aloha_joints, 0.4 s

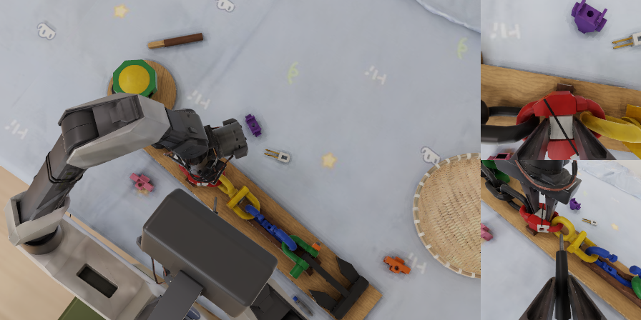R joints 78 128 -76 21 -48 36, 177 43 81, 50 5 -86, 50 -84 24, 16. L joints -36 113 -67 28 10 -40, 277 145 50, -1 -1 -100, 8 -100 0, 27. Camera 167 -38 1190, 15 11 -98, 58 -82 0
[-0.626, 1.978, -1.172, 0.489, 0.182, -0.691, 0.28, 1.360, 2.229, -1.328, 0.364, -0.837, 0.626, 0.17]

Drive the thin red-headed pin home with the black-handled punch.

[-0.626, 1.978, -1.172, 0.489, 0.182, -0.691, 0.00, 1.160, 1.921, -1.246, 0.535, -0.713, 0.635, 0.00]
